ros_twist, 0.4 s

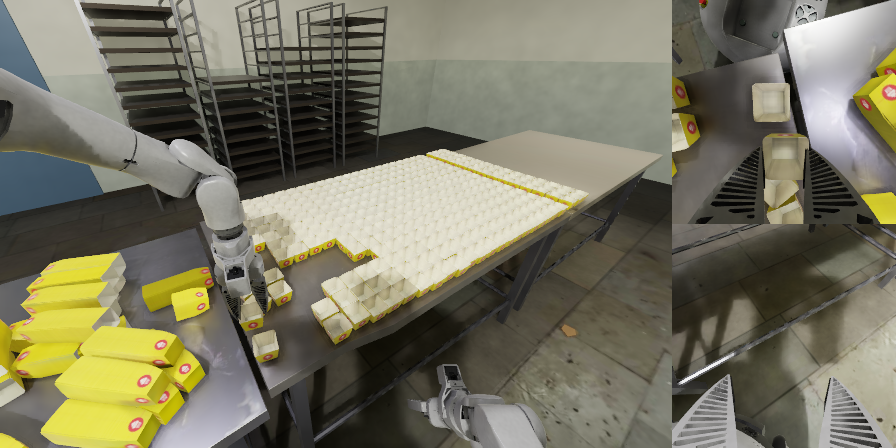R 421 -235 -224, 48 0 -88, -2 -100 -1, 119. L 496 248 86, 1 0 -100, -33 94 0, 53. Base. Camera 42 27 631, 84 1 -54, 0 -100 -2

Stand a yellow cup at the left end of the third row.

right_twist: {linear: {x: 0.000, y: 0.000, z: 0.000}, angular: {x: 0.00, y: 0.00, z: 0.00}}
right_gripper: {position: 0.119}
left_twist: {linear: {x: 0.001, y: 0.000, z: 0.035}, angular: {x: 0.00, y: -0.01, z: 0.00}}
left_gripper: {position: 0.051}
cmd_vel: {linear: {x: 0.000, y: 0.000}, angular: {z: 0.000}}
